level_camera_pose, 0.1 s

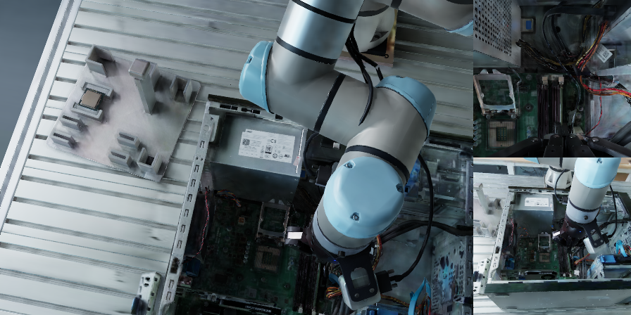R 132 838 174, 0 100 0, 98 0 -19, 1. Camera 896, 0 93 37, 100 0 0
R533710293500600500598500481001

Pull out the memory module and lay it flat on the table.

R533707294500600500598500481000
